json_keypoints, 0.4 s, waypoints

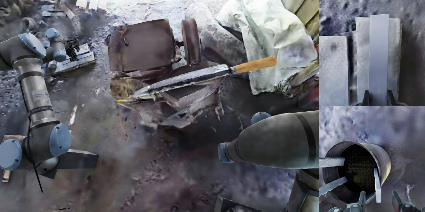R 415 -516 270, 6 -31 -95, -27 91 -31, 42. L 652 778 46, -1 2 -100, -84 -54 0, 28. Camera 162 -217 1431, 21 21 -96, 30 -95 -14
{"right": {"points": [407.9, -479.8, 384.2, 423.1, -544.8, 279.8, 406.3, -488.2, 260.5]}, "left": {"points": [653.1, 775.8, 166.4, 632.1, 764.9, 46.3, 672.7, 790.8, 46.5]}}

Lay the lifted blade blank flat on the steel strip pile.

{"right": {"points": [409.8, -487.8, 359.5, 424.4, -553.0, 255.0, 407.7, -496.4, 235.8]}, "left": {"points": [649.7, 779.2, 146.9, 640.4, 775.7, 26.9, 657.4, 786.6, 26.9]}}
